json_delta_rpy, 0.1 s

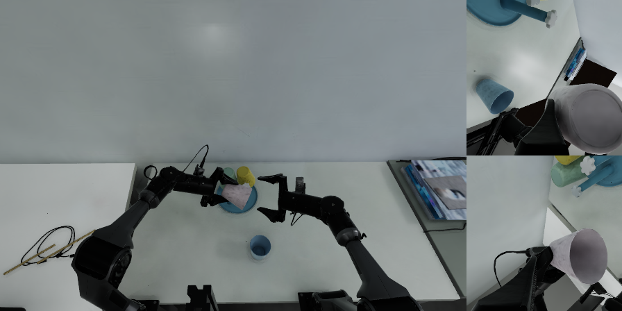R 292 -113 272, 50 78 -38, -61 1 -79, 99. L 320 -9 254, 12 -85 -52, 42 -43 80, 63. Camera -100 -2 940, 64 -3 -77, -3 -100 1

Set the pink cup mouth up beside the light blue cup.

{"right": {"grip": 1.00}, "left": {"position": {"x": -1.6, "y": 0.9, "z": 0.3}, "rotation": {"roll": -2.1, "pitch": 2.9, "yaw": 2.0}, "grip": 0.30}}
